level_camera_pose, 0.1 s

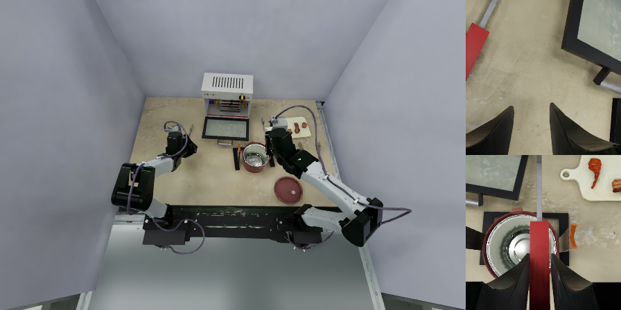R 175 745 456, -11 52 84, 99 0 13, 18. L -191 911 524, 18 61 77, 87 -47 16, 36. Camera 979, 2 88 47, 100 -2 0
R544686364489552584599500513018 L452728381518561577587453516036

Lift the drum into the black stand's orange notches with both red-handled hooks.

R544686364489553584599500513000 L446725382518554582595470499040
